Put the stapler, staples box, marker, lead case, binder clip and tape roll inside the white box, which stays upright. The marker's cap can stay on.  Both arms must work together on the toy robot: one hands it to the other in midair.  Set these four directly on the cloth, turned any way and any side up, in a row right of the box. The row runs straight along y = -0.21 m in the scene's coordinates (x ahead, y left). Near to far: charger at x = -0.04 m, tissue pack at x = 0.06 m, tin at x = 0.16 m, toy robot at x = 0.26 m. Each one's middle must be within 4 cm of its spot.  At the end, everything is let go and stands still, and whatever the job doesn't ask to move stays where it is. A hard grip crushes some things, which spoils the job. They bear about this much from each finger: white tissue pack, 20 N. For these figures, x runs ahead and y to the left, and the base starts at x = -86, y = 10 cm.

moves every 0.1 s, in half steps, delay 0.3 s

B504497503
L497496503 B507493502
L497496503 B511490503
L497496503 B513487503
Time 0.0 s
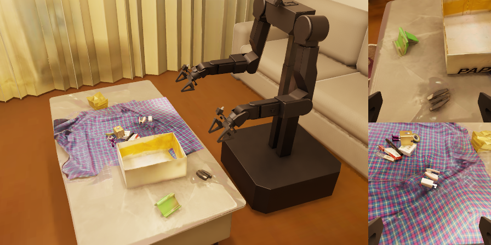C534 R493738700418553479466485593099e601715747 L536738574424554465467515593099e649714606

L497496503 B514485502
L497496503 B515485502
L497498503 B515485502
B515485502
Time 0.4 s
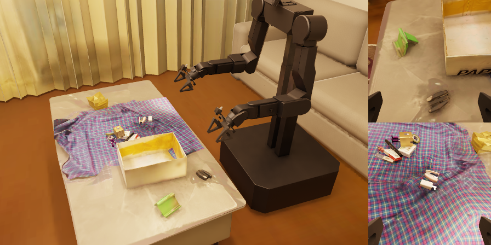C534 R490738701418553479466485593099e598715747 L534738574424554464467515593099e647714608

B514485503
B514485503
B514485502
B514485502
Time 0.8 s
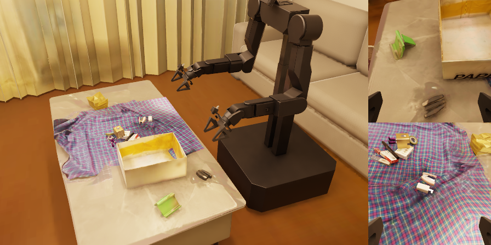C534 R486738702418553478465485593099e594715749 L530738576424554464466515593099e643714610

B515485502
B515485503
B515485503
B515485503
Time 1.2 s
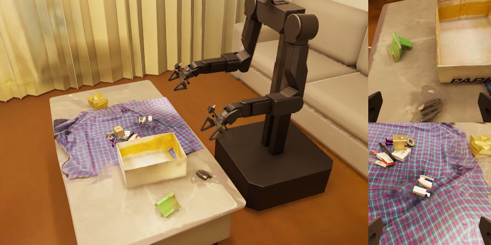C534 R481738704418553478465485592099e589715751 L526738578424554464466515593099e639714612

B514485502
B514485502
B514485502
B514485503
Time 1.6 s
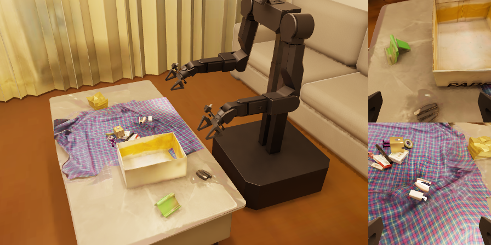C534 R477738705419553477464485592099e584715753 L522738579425554463465515593099e635714614

B515485503
B515485502
B515485502
B514485502
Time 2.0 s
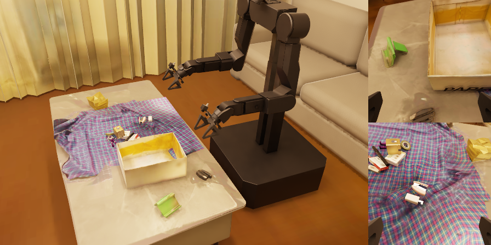C534 R472738707419553477464485592099e580715755 L519738581425554463465515592099e631714616

B514485503
B514486503
B514486502
B515486502
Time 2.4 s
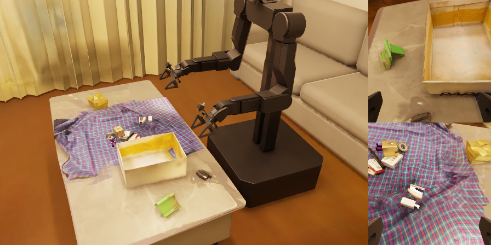C534 R468739708419553477464485592099e575715757 L515738583425554462465515592099e626714618

B515485502
B515485502
B514485503
B514485503
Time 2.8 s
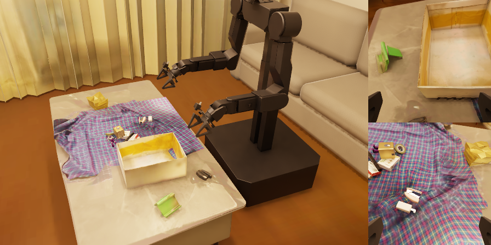C534 R463739709419553476463485592099e570715759 L511738584425554462464515592099e622714621

B514485503
B514485502
B515485502
B515485502
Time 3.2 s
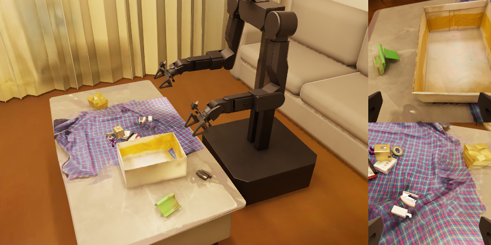C534 R459739711419553476463485592099e565715761 L507738585425554462464515592099e618714623

B515485502
B514485503
B514485503
B514485503
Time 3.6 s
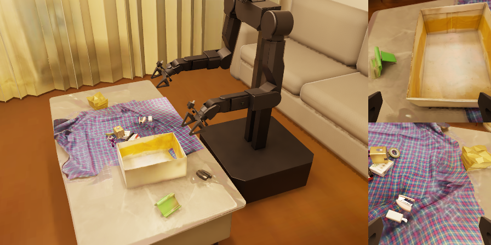C534 R454739712419553476462485591099e561715763 L503738587425554461463515592099e614714625

B514485502
B515485502
B515485502
B515485502
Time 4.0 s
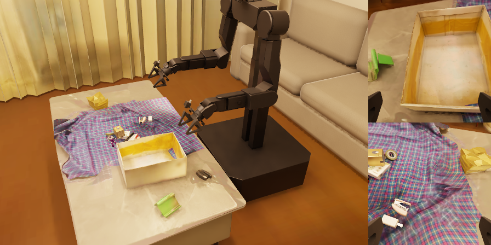C534 R450739713419553475462485591099e556715764 L499738589426554461463515592099e610714627

B514485502
B514485503
B514485503
B514485503
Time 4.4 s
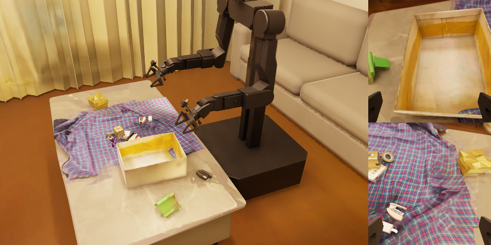C534 R445739715419553475461485591099e551715766 L495738590426554461462515591099e606714629

B514485502
B515485502
B515485502
B515485502
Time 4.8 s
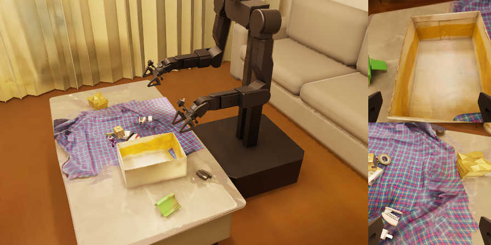C534 R441739716419553474461485591099e546715768 L491738592426554460462515591099e602714631

B514485502
B514485503
B514485503
B514485503
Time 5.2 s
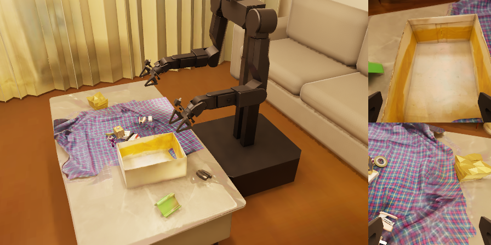C534 R436739717420553474461485591099e542715770 L487738593426554460462515591099e598714633

B515485502
B515485502
B515485502
B514485502
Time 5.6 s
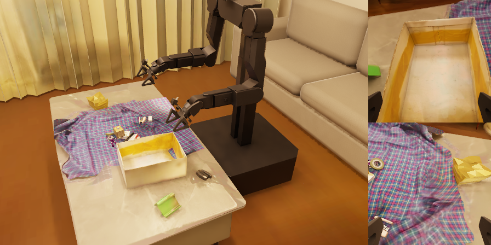C534 R432739718420553474460485590099e537715772 L483738595426554460461515591099e594714635

B514485503
B514485503
B514486502
B514486502
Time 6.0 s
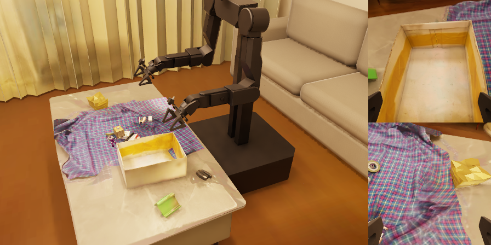C534 R427739720420553473460485590099e532715773 L479738596427554459461515591099e589714637

B514485502
B514485503
B515485503
B515485502
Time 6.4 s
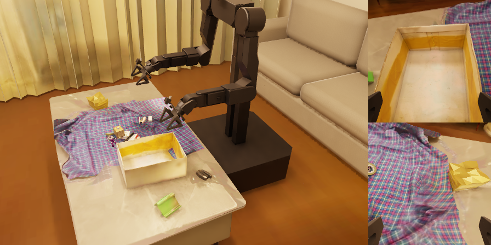C534 R423739721420553473459485590099e527715775 L475738598427554459460515591099e585714639

B515485502
B515485502
B514485503
B514485503
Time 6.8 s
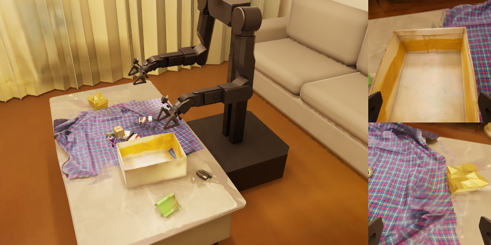C534 R418739722420553473459485590099e523715776 L471738599427554459460515590099e581714641

B514485503
B514485502
B514485502
B515485502
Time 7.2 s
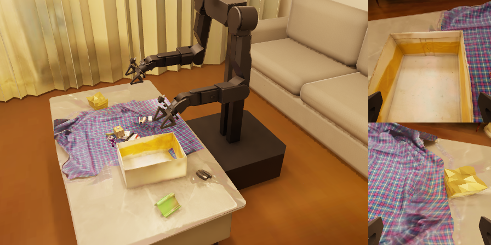C534 R413739723420553472458485590099e518715778 L467738600427554458459515590099e577714643

B515485502
B515485503
B514485503
B514485502
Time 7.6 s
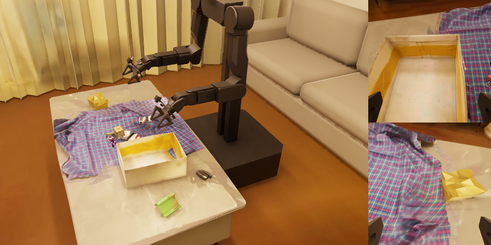C534 R409739724420553472458485590099e513715780 L463738602427554458459515590099e573714644

B514485502
B514485502
B514485503
B511489502
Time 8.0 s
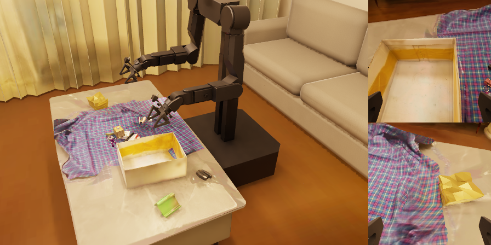C534 R404739725420554471458485589099e508715781 L459738603428554458459515590099e569714646

B508492501
B504496501
hold
hold
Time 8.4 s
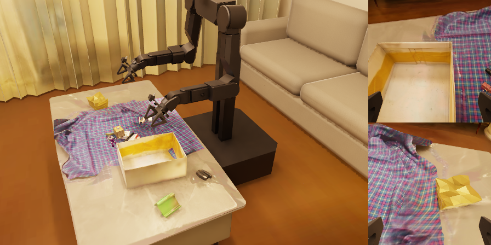C534 R400739726421554471457485589099e504715783 L456738604428554457458515590099e565714648

hold
Re500506500 Le500506500
Re499512502 Le501512498
Re499516502 Le502516496
Re499522502 Le501522498
Re499526502 Le501526498
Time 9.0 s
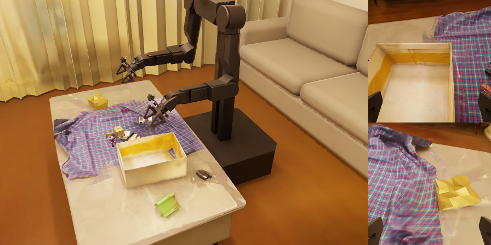C534 R400739726421554471457485589099e503716783 L455739604428555457458515590099e564715648

Re499526502 Le499526497
Re499526502 L497496497e500526496
Re497526503 L497496497e500526496
Re497526503 L497496497e498526495
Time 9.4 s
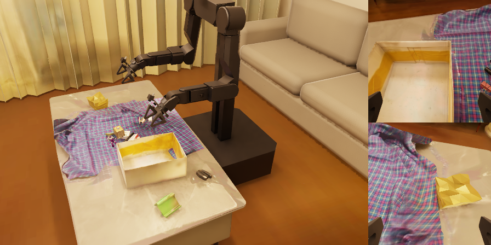C534 R400739726421555472457485589099e503718783 L455739605429556457458515590099e564717648

R497500503e497526503 L498500495e498524495
R497502503e495526502 L500502496e498526495
R496502505e495526502 L502504496e500526496
R496502505e495526502 L502504496e499526497
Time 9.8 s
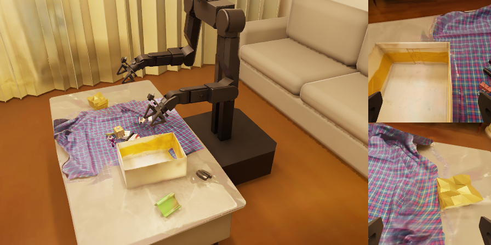C534 R400739726421554471457485589099e503721783 L455738605428555458459515590099e564720648

R497504501e496526500 L502504496e497526497
R500506500e496526500 L501504498e497526497
R500506500e496526500 L501506498e497526497
R500506500e497526501 L500506500e497526497
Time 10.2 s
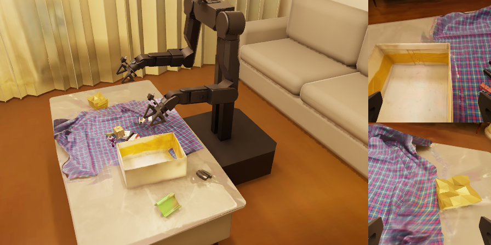C534 R400738726421554471457485589099e502723783 L455738605428554458459515590099e564722647

R500506500e496526500 L500506500e497526497
R500504500e496526500 L500506500e497526497
R500506500e496526500 L500506500e497526497
R500506500e496526500 L500506500e497526497
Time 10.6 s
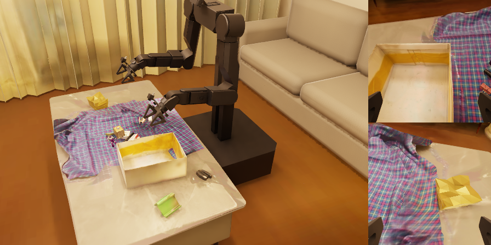C534 R400738726421554471457485589099e502726783 L455738605428554457458515590099e564725647

R500506500e496526500 L500506500e497526497
R500506500e496526500 L500506500e497526497
R500506500e496526500 L500506500e497526497
R499506502e496526500 L500506500e497526497
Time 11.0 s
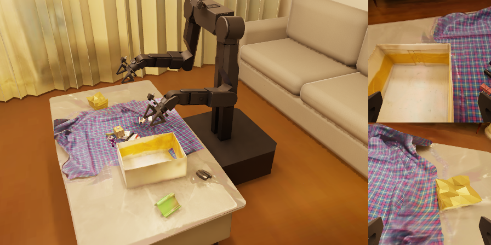C534 R400738726421554471457485589099e501729783 L455738605428554457458515590099e563728646

R500506500e496526500 L500506500e497526497
R500506500e496526500 L500508500e497526497
R500506500e494526499 L500506500e495526496
R500506500e494526499 L500506500e495526496
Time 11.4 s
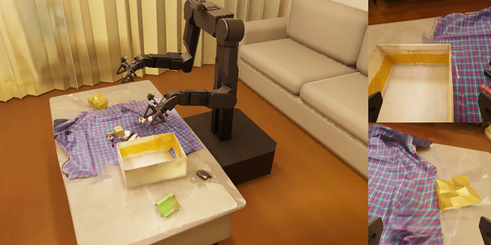C534 R400738726421554471457485589099e500732783 L455738605428554457458515590099e563731646

R500506500e494526499 L500506500e495526496
R500508500e495526498 L500506500e495526496
R500506500e495526498 L500506500e495526496
R500506500e494526499 L500506500e496524494
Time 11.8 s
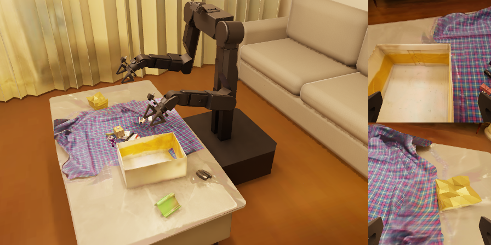C534 R400738726421554471457485589099e499735783 L455738605428554457458515590099e562734645

R501506498e494526499 L500506500e495526496
R500506500e494526499 L500506500e495526496
R503506499e494526499 L500504500e495526496
R500506500e494526499 L501506503e495526496
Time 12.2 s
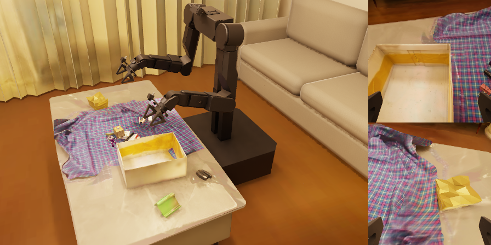C534 R400738726421554471457485589099e498738783 L455738605428554458458515590099e561736644

R500506500e492526499 L500508500e495524496
R500506500e492526499 L500506500e494524495
R500506500e494526499 L500506500e494524495
R500506500e492526499 L500506500e495524496
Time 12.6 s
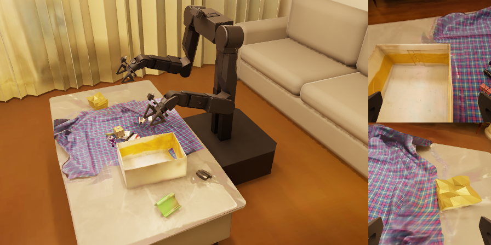C534 R400738726421554471457485589099e497740783 L455738605428554458458515590099e561739644

R499506502e492526499 L500506500e494524495
R499506502e492526499 L500506500e494524495
R500506500e492524499 L501506498e494524495
R500506500e492524499 L501506498e494524495
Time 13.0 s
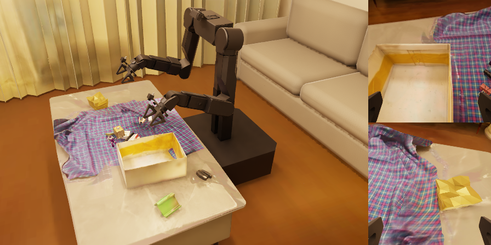C534 R400738726421554471457485589099e496743782 L455738605428554458458515590099e560742643

R503508499e492526499 L500506500e494524495
R500506500e492524499 L499504502e494524495
R500504500e490524498 L499506502e494524495
R500506500e490524498 L502508501e494524495
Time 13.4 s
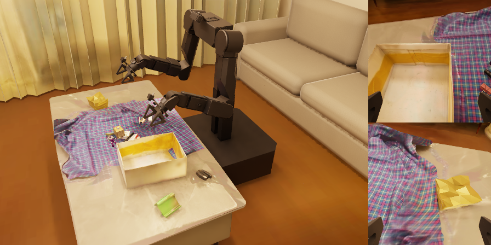C534 R400738726421554471457485589099e495746782 L455738605428554457458515590099e559745642

R500504500e491524496 L500506500e492524494
R500506500e491524496 L500504500e492524494
R500506500e490524498 L500504500e492524494
R500506500e490524498 L500506500e492524494
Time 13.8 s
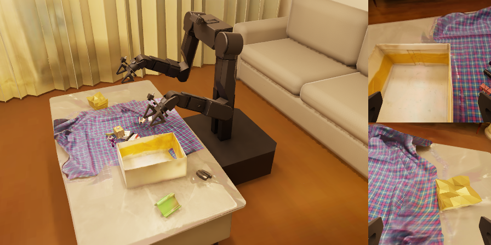C534 R400738726421554471457485589099e494749782 L455738605428554458458515590099e558747642

R500506500e490524498 L501506498e492524494
R500506500e490524498 L500506500e492524494
R500506500e490524498 L500504500e492524494
R500506500e490524498 L499506502e492524494
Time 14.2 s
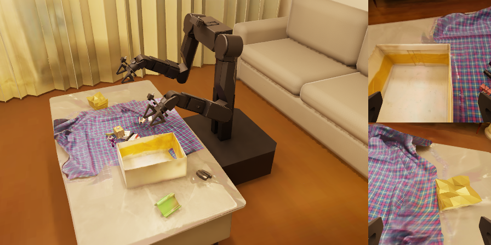C534 R400738726421554471457485589099e492751782 L455738605428554458458515590099e557750641

R500506500e490524498 L500506500e492524494
R500506500e490524498 L500506500e493524492
R499504502e490524498 L500506500e493524492
R500506500e488524497 L500506500e492524494
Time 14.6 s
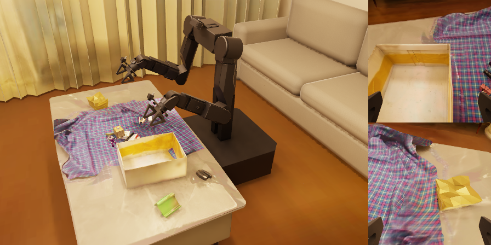C534 R400738726421554471457485589099e491754781 L455738605428554458458515590099e555752640

R500506500e490524498 L500506500e492524494
R502506501e488524497 L500506500e492524494
R502506501e489524495 L500506500e492522494
R500506500e489524495 L500506500e490522493
